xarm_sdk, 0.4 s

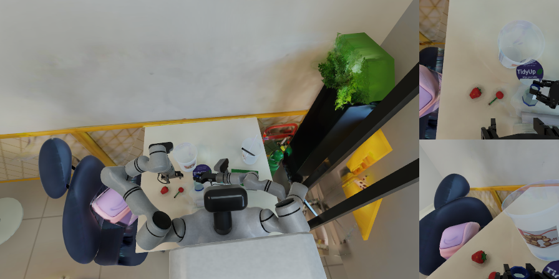R 321 95 117, 31 83 -46, 74 -52 -43, 31. L 259 204 290, 15 1 -99, 3 -100 0, 64. Camera -148 41 1277, 52 -3 -85, -9 -100 -2
right.set_servo_cartesian([321.2, 95.3, 116.6, -136.9, -50.6, 19.3])
right.set_gripper_position(405)
left.set_servo_cartesian([259.0, 204.0, 290.0, -179.7, -8.8, 1.6])
left.set_gripper_position(850)

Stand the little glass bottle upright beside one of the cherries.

right.set_servo_cartesian([314.8, 115.1, 113.6, -147.2, -70.6, 33.9])
right.set_gripper_position(0)
left.set_servo_cartesian([258.9, 204.1, 290.1, -179.7, -8.7, 1.6])
